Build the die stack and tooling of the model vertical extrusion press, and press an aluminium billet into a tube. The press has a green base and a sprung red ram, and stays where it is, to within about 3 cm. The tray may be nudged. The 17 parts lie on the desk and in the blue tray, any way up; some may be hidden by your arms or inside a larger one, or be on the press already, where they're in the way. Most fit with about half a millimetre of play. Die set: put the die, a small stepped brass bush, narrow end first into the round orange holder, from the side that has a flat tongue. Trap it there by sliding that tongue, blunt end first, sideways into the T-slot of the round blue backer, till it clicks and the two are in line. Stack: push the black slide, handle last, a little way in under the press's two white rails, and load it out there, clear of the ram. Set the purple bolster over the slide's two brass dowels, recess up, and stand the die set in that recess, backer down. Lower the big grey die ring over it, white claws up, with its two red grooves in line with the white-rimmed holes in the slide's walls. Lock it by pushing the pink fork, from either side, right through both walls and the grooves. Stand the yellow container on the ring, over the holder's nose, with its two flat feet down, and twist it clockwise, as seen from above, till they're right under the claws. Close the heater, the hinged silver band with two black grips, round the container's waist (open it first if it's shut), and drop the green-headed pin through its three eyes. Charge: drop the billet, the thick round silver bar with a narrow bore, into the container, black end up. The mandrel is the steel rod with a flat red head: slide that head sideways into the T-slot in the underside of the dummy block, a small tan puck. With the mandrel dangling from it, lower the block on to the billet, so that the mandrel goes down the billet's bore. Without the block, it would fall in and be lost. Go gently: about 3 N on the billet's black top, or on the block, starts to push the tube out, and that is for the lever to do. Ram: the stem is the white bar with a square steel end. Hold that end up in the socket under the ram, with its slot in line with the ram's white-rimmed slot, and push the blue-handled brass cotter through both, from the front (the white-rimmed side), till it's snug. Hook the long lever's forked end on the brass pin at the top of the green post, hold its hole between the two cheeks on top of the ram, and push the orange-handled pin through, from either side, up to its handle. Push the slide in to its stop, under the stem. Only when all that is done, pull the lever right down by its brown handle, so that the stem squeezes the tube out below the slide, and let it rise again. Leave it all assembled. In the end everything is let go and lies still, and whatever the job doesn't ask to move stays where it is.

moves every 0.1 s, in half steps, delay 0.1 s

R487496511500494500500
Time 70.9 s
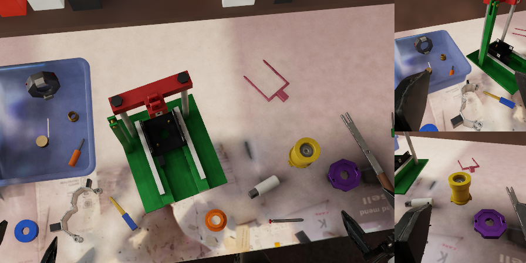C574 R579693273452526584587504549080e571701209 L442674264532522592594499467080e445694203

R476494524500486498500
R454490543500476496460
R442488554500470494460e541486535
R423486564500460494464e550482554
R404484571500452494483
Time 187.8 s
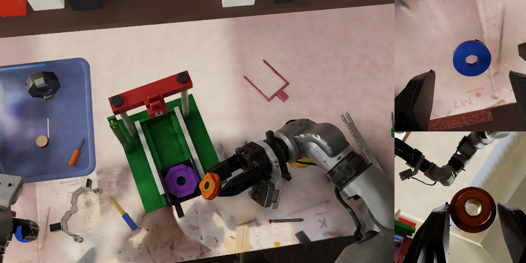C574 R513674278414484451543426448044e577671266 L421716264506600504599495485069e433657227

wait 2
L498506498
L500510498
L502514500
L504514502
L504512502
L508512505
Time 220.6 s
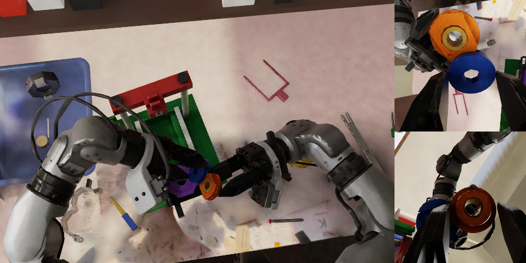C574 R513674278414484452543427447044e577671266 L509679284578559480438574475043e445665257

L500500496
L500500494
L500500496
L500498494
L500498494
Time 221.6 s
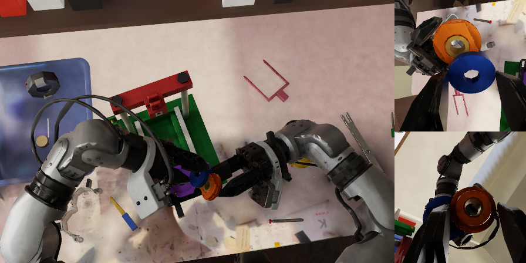C574 R513674278414484451543427448044e577671266 L509678282578560481437573475043e444664257

L502496496
L502496496e498488498
Le498490498
hold
hold
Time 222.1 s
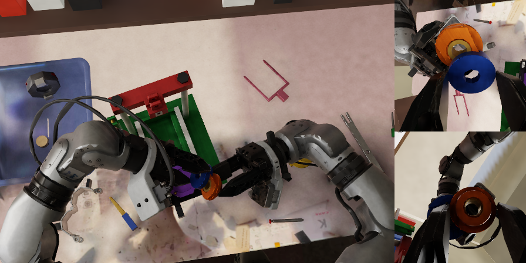C574 R513674278414484452543427447044e577671266 L509678281577560481437573476043e444663256

hold
L500498496
L502496494
L503494492
L502492494500500500490
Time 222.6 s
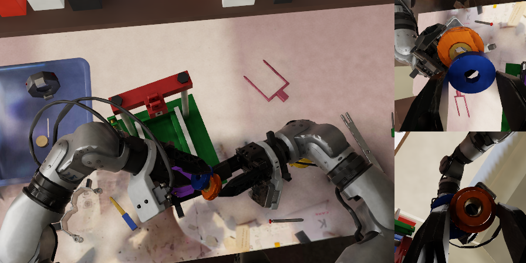C574 R513674278414484452543427447044e577671266 L510677281578560481437574475043e444662256

L502492494
L504492494
L503492492
L503492492500500498490
L505492492
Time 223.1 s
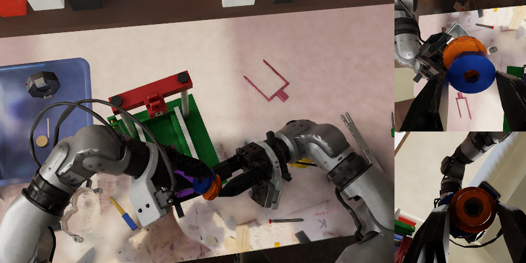C574 R513674278414484452543427447044e577671266 L510675279578560480437574476043e443661255

L504490494
L505490492
L504490494
L504490494502502496490
L504488494
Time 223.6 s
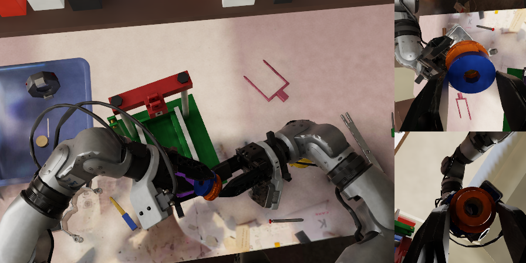C574 R513674278414484451544427448044e577671266 L511675278578560480437574475043e443661255

L507488493
L507486491
L507486491
L507486493502502494490
L507488493502504494490
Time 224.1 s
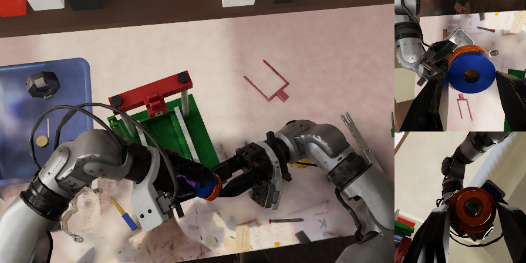C574 R513674278414484451544427448044e577671266 L511674277578560480437574476043e443660254

L507486493502504494490
L507486493502504494490
L509484491500504494490
L509484491500504494490
L507486493500504494490
L507486493502504494490
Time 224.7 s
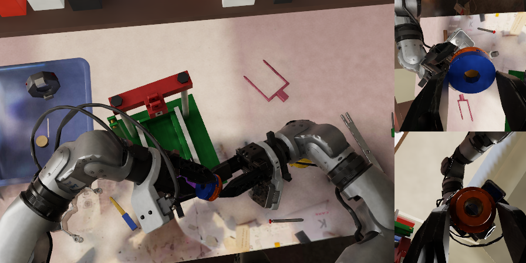C574 R513674278415483451544427448044e577671266 L511673277578560480437574476043e443660254

L507486493502504494490
L507488493502504494490
L507488493502504494490
L506488494502504494490
L506488494502504494490
L506488494502504494490
L506488494502504494490
L506488494502504494490
L506488494502504494490
L506488494502502494490
L504490494500502494490
L506490494
L506490494
L506492494
L504492496
L504492496
L506492496
L504492496
L504492496
L504492496
L504492496
L504492496
L504492496
L504492496
L504492496
L504492496
L502494498500500498490
L500498500
L498500502502498500490
L498500502
L498500502502498500514
R500504502 L498502502500498500514
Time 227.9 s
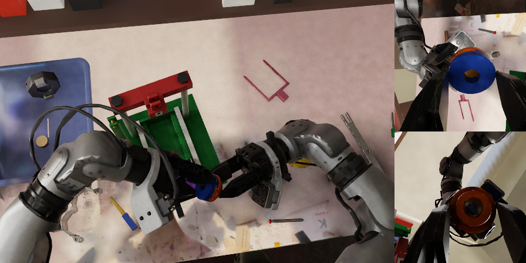C574 R513673277415483450545427448044e577671266 L511673276578559480438575477044e443660254

R500504502 L498502502500498502512
L494510506498496506500
L494512506497496508500
L494512506497496508500
L494512506497496508500
L494512506498496506500
L494512506498496506500
L494512506499496508500
L493514507497496508500
L493514507497496508500
L493514507497496508500
L494514506497496508500
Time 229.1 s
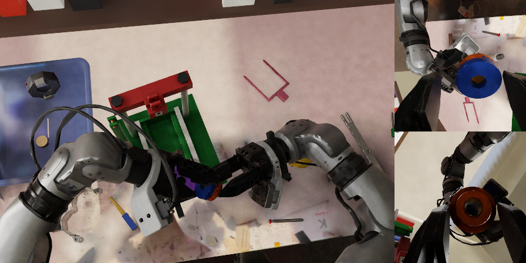C574 R513674278414483451544427448044e577671266 L512671275579557479439576479057e442660254

L493514507498496506500
L493512507498496506500
L494512506500496506500
L494512506498496506500
L494512506498496506500
L493512507498494506500
L490508505500496506500
L486506505500494506500
L478498500498494506500
L470492496498496506500
L464486493498496506500
R502492496 L457490491499496510500
R502492496 L459484491497496510500
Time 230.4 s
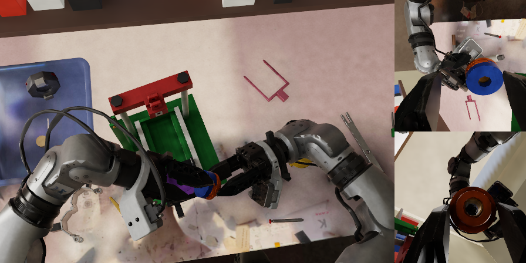C574 R513675278413485452542426447044e577671266 L508666274581556480441578479057e441658251

R502494498 L461482489497496510500
R500490500494504504490 L458488493490494505500
R500486504490510505490 L452494498484492501500
R495478508481520511490 L449510506473490490500
R495472512479528512490 L449524514467486485500
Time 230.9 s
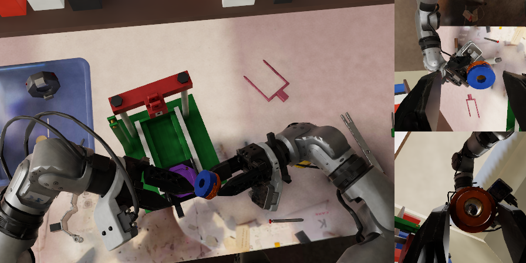C574 R512675279411482458540424449044e579672264 L501660270583551478445579474057e438657246

R493466515471536516490 L445540514458482479500
R490460519467542517490 L443548511454480474500
R488464525461546517490 L443554507448476472500
R488468529457548513490 L446554502448476470500
R487480533451548508490e521522458 L448558498446470472500
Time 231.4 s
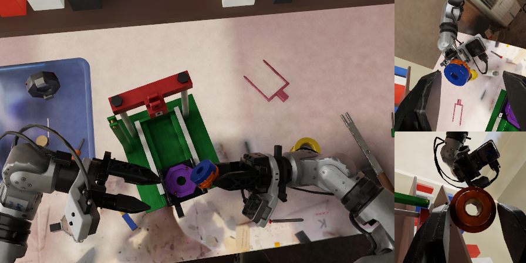C574 R511672282405469495530413460044e585675256 L491665272596520479472576442057e434662239

R487490535448544504490e517522461 L450560494446468476500
R487496535444538498490 L453562488445466482500
R485502533442534493490 L455564482445466484500
R488512529439528487490 L456566478445462490500
R488518527437524485490 L460566477442460493500
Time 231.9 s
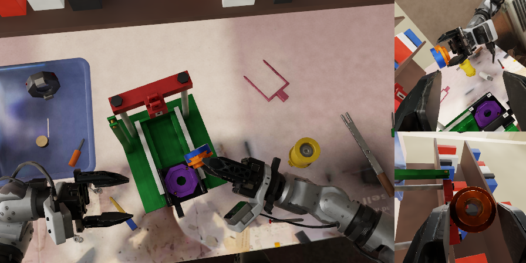C574 R508673289408481534518402492044e587678251 L480674273600495506507552415057e432662229

R488522523435518483490 L462566475442460501500
R486524519433516483490 L464566473440462503500
R487526515433512481490e484506523 L468562473441466507500
R487530513431508478490e478506530 L472558474443468509500
R487530509433506479490 L478552474449474512500
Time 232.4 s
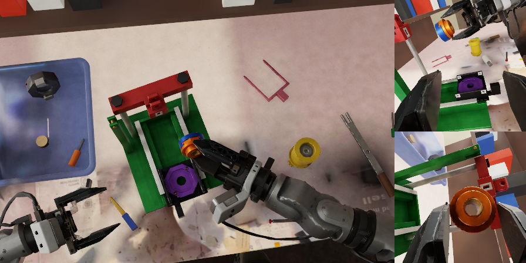C574 R505679294413516546504408539044e585677255 L472683272592501538538520410057e433654222

R490532505434504477490 L482550470453480510500
R490538495431504478490 L488544471461488509500
R493540491431504478490 L490540471467492507500
R493542487431506478490 L496534474475498506500
R495542484431506478490 L498530474480502504500
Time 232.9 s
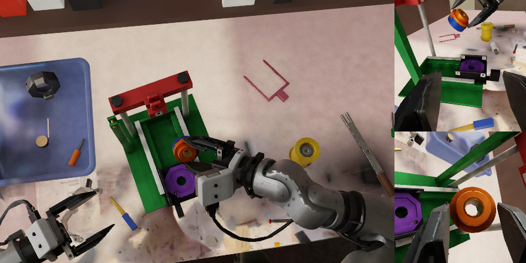C574 R502685294419549531492438578044e578675264 L469686272586511550550506414057e435649220

R496544478431506478490 L500528474482506505500
R496544476431506480490 L500528472484506505500
R494544475435506481490 L500526474484506505500
R496542478439504483490 L500524474486506505500
R498544480451504486490 L500524474486506505500
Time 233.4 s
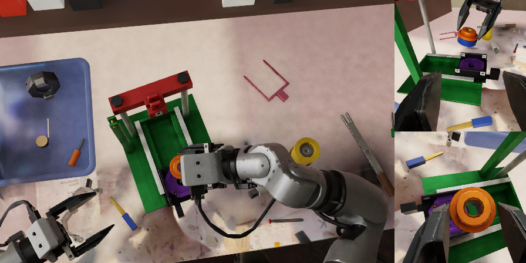C574 R499695289428569503489485598044e570674270 L469687272586511550550505414057e435649219

R497546486463502489490e475518506 L500524476486506505500
R497540492481500492490 L500524476486504505500
R500538498492500495490 L500524476486506505500
R504522506 L500524474486506505500
R498506502 L500524474486506505500
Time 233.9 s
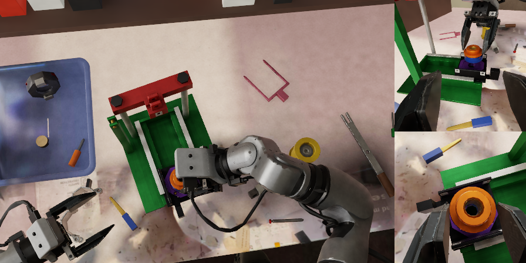C574 R500704287432573491490504599044e566677271 L469687272586511550550505414057e435649219

R496498504 L500524474486506505500
R498498504 L500524474486506505500
R498496504 L500524476486506505500
R498496502 L500524476486506505500
R498496502 L500524476486504505500
R498496502 L500524476486504505500
R498496502 L500524474486506505500
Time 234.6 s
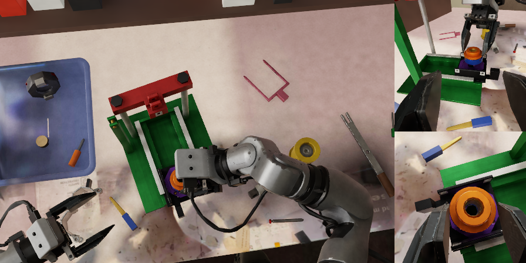C574 R499704287432573491490503599044e566677271 L469687272586511550550505414057e435649219

R498496502 L502524474486506505500
R498496502 L502524474486506505500
R498496502 L500524474486506505500
R498498504 L500524474486506505500
L500524474486506505500
L500524474486506505500
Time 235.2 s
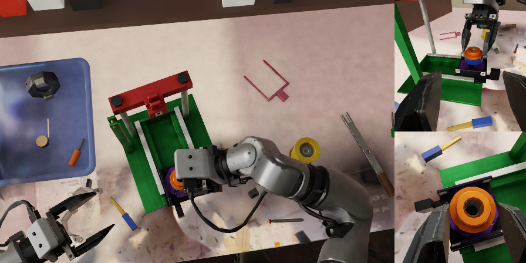C574 R499703287432573492490502599044e566677271 L469687272586511551550505414057e435649219

L500524474486506505500
L500524474486506505500
R500502500 L500524474486506505500
R500506500 L500524474486506505500
R500508500 L502520480488506505500
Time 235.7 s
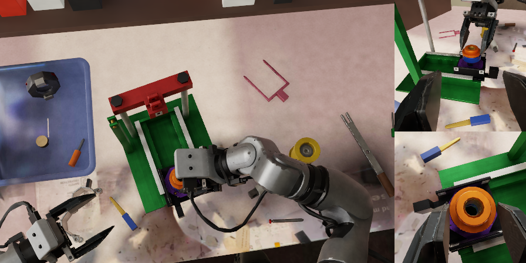C574 R499703287431572492490501599044e566678271 L469688271586513549550503413057e436648219

R500512500 L501514488492504503500
R500514500 L500508494
R500512500 L500504496
R502512500 L500504496
R502512500 L500504496
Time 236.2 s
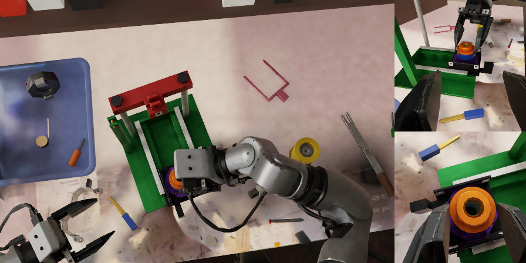C574 R499705287431572492490501599044e566678271 L469689270586515548548501412057e436648219

R500512500 L500504496
R500510500 L500504496
R500510500 L500504496
R502510500 L500504496
R502508498 L498504496
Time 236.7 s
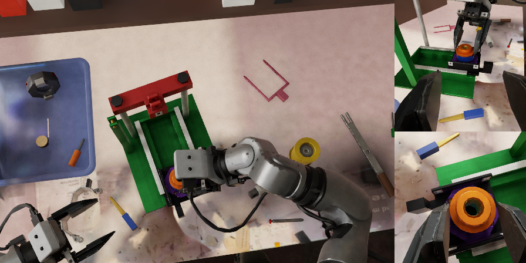C574 R499707288431572492490501599044e566679270 L469690269587515547548501412057e436648219

R502504498
hold
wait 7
R500502500
R500504500500500498490
R500506500
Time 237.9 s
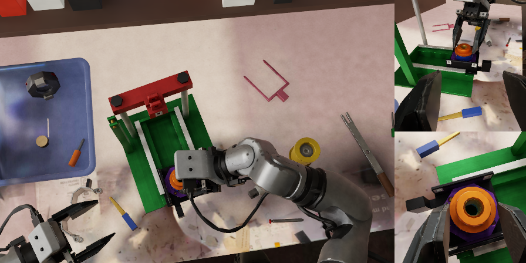C574 R499707287432572491489502599044e566679270 L469690269587516547548500412057e436648219

R500506500
R500504502
R500506502
R500506502
R500506500502502500490
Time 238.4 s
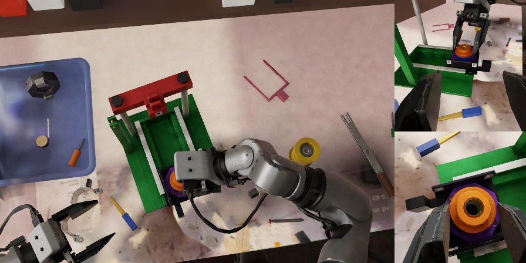C574 R499708287432573491489502599044e566679270 L469690269587516547548500412057e436648219

R500506500
R502506500
R502506500
R502506500
R502506500
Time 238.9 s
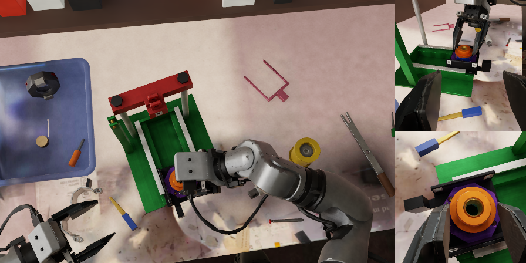C574 R499708287431572492489500599044e566680270 L469690269587516547548500412057e436648219

R502506500
R502506500
R502506500
R502504500
R502504500
R502504500
R502504500
R502504500
R502504500
R502504500
hold
R500502500500500498490
R500502500500500498514
R500502500500500498514
R500502500500500498512
R496494500
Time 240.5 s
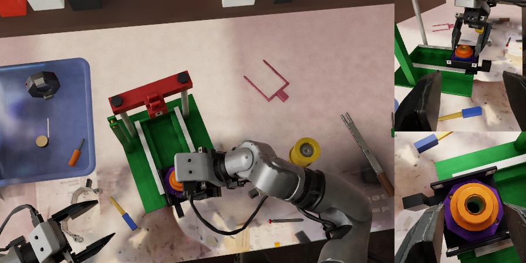C574 R499709287433573492490501599056e566680270 L469690269587516547548500412057e436648219

R498492502
R498492502
R498494500
R498492502
R498492502
R498494502
R498492502
R498494502
R498492502
R498494502
R498494502
R498492502
R498492502
R498492502
R498492502
R498494502
R500488502 L495500518498492500500
R504486502 L489502535496486498500
R510476501 L479504563492476497523
R514470499 L471504582492468495523
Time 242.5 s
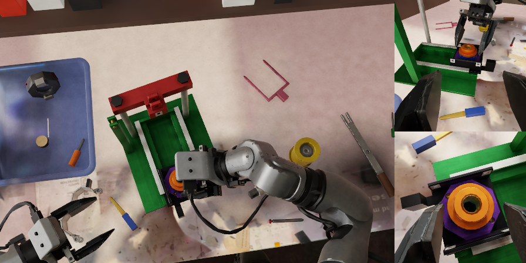C574 R500708288432574494490499600056e567679270 L468691272585517550551499414062e435649220

R518462499 L457506605492458499514
R520456498 L448506620494450502500
R514468499 L433504633497444510500
R504482496 L425502636501440514500
R500494496 L415500634501436518500
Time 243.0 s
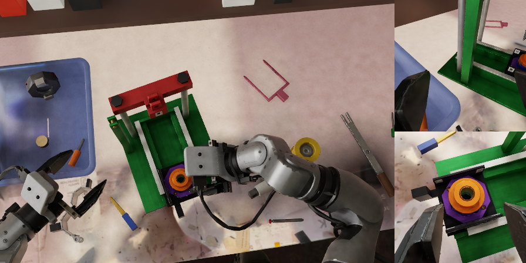C574 R503702288432573494490499600056e569676270 L455693299559522578580497440079e433655224

R500496498 L412498627501434518500
R500496498 L411498615497432518500
R500496498 L409500605493432515500
R500496498 L417506586487432511500
R500496498 L422512572482432505500e513544563
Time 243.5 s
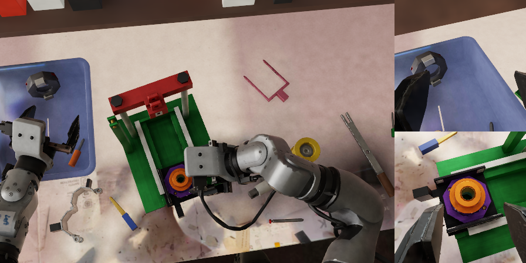C574 R504702288432573494490499600056e570676270 L437697323512532594599506485079e433664234

R500496498 L442516552476436496500e519538562
R500496498 L459512541473440488500
L474508526475450484500
L490516519476460480500
L492526519481470482500
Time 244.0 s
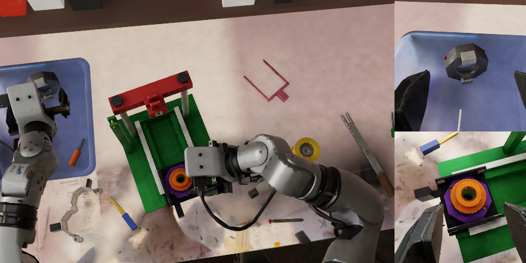C574 R504701288432573494490499599056e570675270 L427704331477551583597503525079e438671247

L496532528487478485500
L494530526495488492500
L494524524
L499504518
L505488518506502500500
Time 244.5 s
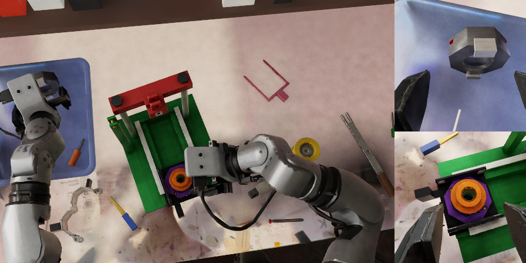C574 R504701288432573494490499599056e570675270 L425714334472560575593499536079e443673254

L509478515506504500500
L513480515506504500500
L515480515506504500500
L513480515506502500500
L515480515506504500500
L515480515506504498500
L513480513506504498500
L513480513506504500500
L513480513506504500500
L513480513506502500500
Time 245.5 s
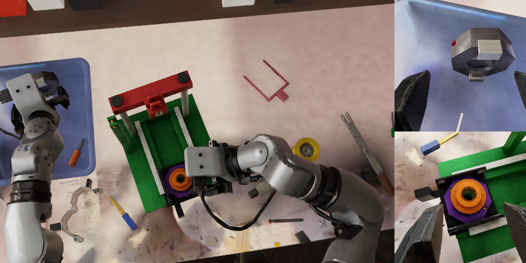C574 R504701288432573494490499599056e570675270 L424713334471559576593499536079e444673254

L513482513
L511482513
L513482513504504498500
L513484513504504498500
L513484511504504498500
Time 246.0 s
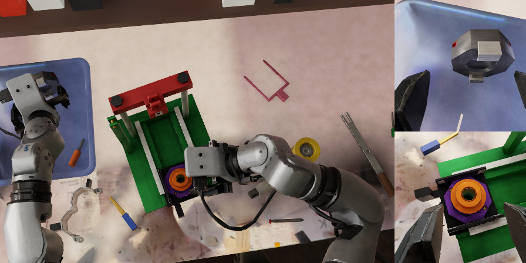C574 R504701288432573494490499599056e570675270 L424713334471559575593499537079e444673254

L515484513504504498500
L515482513506504498500
L515486515506504498500
L515486517506504498500
L513488519506504500500
L511490519
L510488521
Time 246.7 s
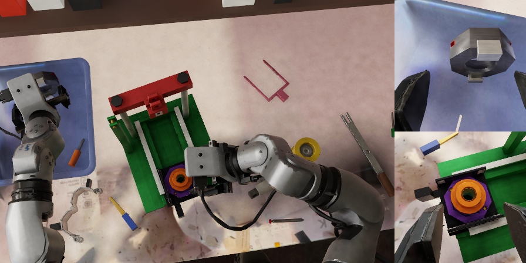C574 R504701288432573494490499599056e570675270 L424714334471559576593499536079e444674255

L510486521506502500500
L510488521
L510486521506504498500
L513484519504504498500
L513482515
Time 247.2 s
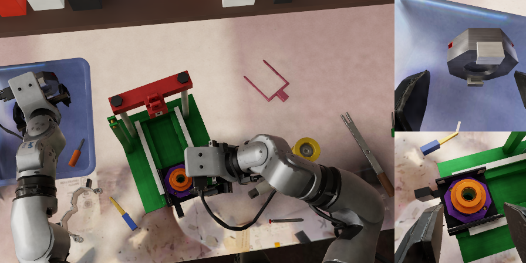C574 R504701288432573494490499599056e570675270 L423715336471558576593499536079e446674257

L513482513
L515484513504504500500
L513484513504504500500
L513482513504504500500
L515482513504504500500
L515482513506504500500
L515482513506504500500
L515482513506504500500
L511482513
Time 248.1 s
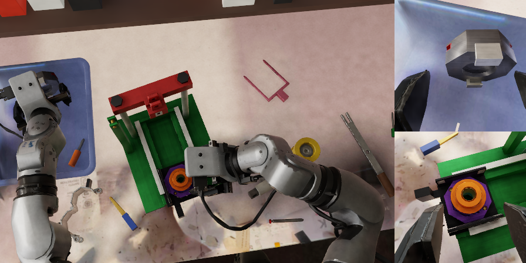C574 R504701288432573494490499599056e570675270 L424715336471558576593499536079e446674257

L511482513
L511482513
L511482511
L511482513
L513484515
L513486519504504498500
L512486521506504498500
L512486523506504500500
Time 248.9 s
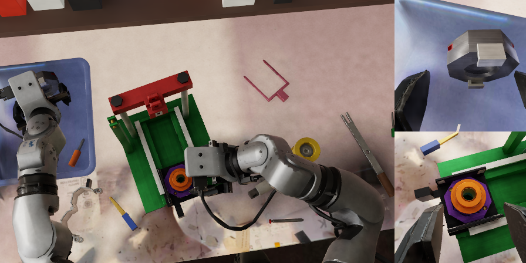C574 R504701288432573494490499599056e570675270 L424716337472558576593499536079e447674258

L512486523506504500500
L512486523504504500500
L512484523506504500500
L512486521506504500500
L513484519506504500500
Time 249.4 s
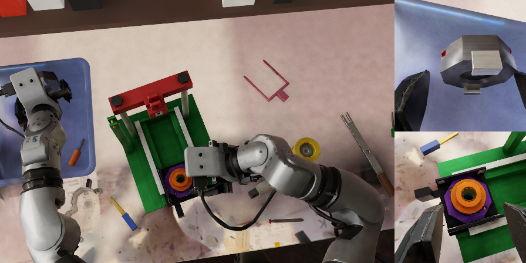C574 R504701288432573494490499599056e570675270 L424717339472558577593498536079e450674260

L513482519504504500500
L513482519504504500500
L513484517
L513484513
L513482513506504502500
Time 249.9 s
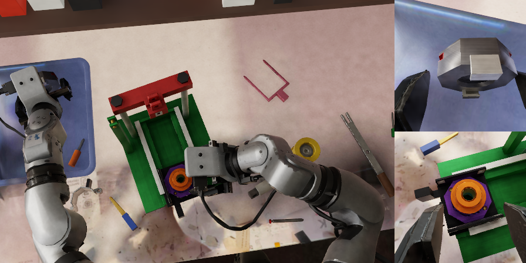C574 R504701288432573494490499599056e570675270 L424717339472558577593498536079e452674262

L515482515506504500500
L513482513
L513482513
L515482513
L513482513
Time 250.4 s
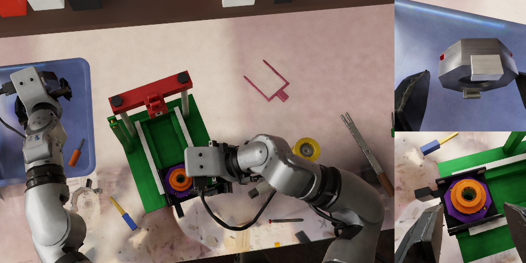C574 R504701288432573494490499599056e570675270 L424717340472557577593498536079e452674262

L515482513
L513484513
L513482513
L513482513
L515482513
L513482513
L517482515504504500500
L517480515504504500500
L519480516504504500500
L521480518504506500500
L521480518504506500500
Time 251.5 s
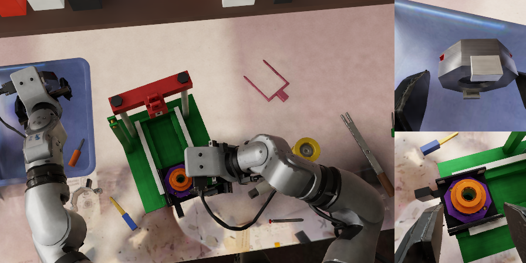C574 R504701288432573494490499599056e570675270 L424717340472557577593498536079e452674262

L517480515504504500500
L515482513
L515482513
L515484513
L515484513504504500500
L517484513504506500500
L517482513504506500500
L515482513504504500500
L513484513
